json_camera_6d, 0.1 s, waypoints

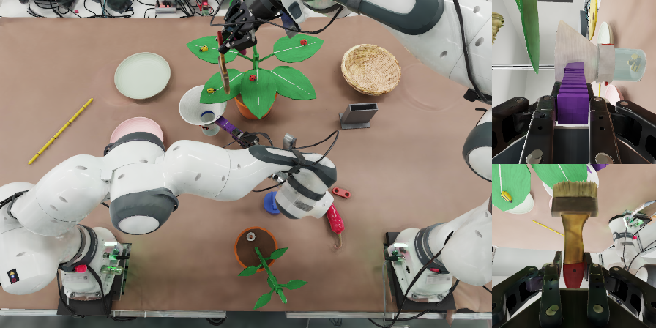R -58 -297 745, -69 43 58, 25 90 -36, 30. L -30 -90 952, -71 -63 30, 7 37 93, 23. Camera 1053, -1 -35 -94
{"right": {"position": [-0.058, -0.297, 0.745], "rotation": [0.678, 0.108, 0.727, 0.246, 0.898, -0.364], "gripper": 0.030}, "left": {"position": [-0.030, -0.090, 0.952], "rotation": [0.696, -0.681, 0.225, 0.065, 0.372, 0.926], "gripper": 0.023}}

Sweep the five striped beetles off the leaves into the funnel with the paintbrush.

{"right": {"position": [-0.072, -0.300, 0.756], "rotation": [0.672, 0.091, 0.735, 0.258, 0.902, -0.347], "gripper": 0.000}, "left": {"position": [-0.040, -0.094, 0.947], "rotation": [0.699, -0.678, 0.228, 0.057, 0.371, 0.927], "gripper": 0.000}}
